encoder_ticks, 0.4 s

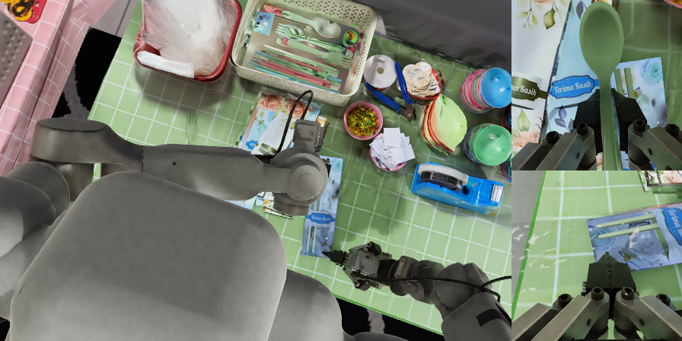R joints -64 44 -22 64 3 31 -38, 174 -167 9, 0 74 -67, 100 0 0, 0. L joints 38 -80 49 -79 -97 6 -68, 327 -72 52, 24 -4 -97, 13 -99 7, 9. Camera 65 -57 1495, 15 5 -99, 34 -94 0
1324,2547,1803,2780,2079,2399,1615,0,2480,1133,2609,1151,939,2116,1272,9

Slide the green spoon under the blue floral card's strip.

1324,2547,1803,2780,2079,2399,1615,0,2477,1069,2599,1230,948,2088,1284,0
